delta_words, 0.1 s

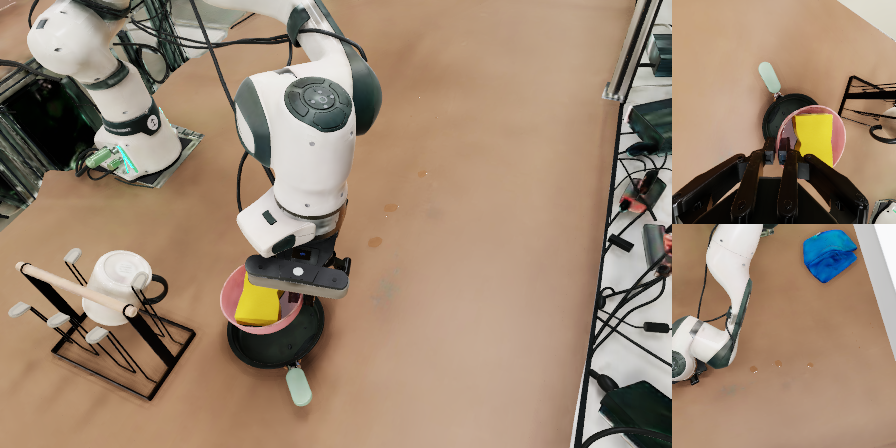R -132 628 412, -23 97 3, -97 -23 12, 4. Camera 730, -9 75 66, 99 13 0

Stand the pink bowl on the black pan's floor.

R right 8 down 1 near 11 cw 1 tipleft 1 close 4
